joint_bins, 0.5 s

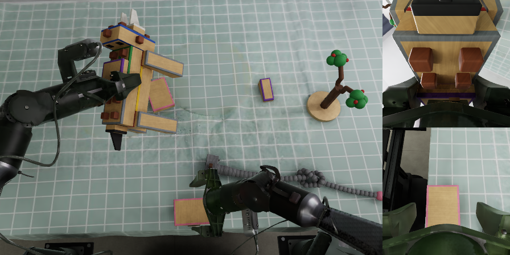R joints 53 75 -37 35 34 116, 116 -29 91, 1 53 -85, 100 2 2, 92. L joints -11 77 -67 -48 45 15, 349 116 277, 57 -62 -54, 26 76 -59, 63. Camera 3 -12 856, 38 -1 -93, -3 -100 0

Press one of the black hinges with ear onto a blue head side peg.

127 128 129 131 128 125 236 146 136 120 111 129 80 57
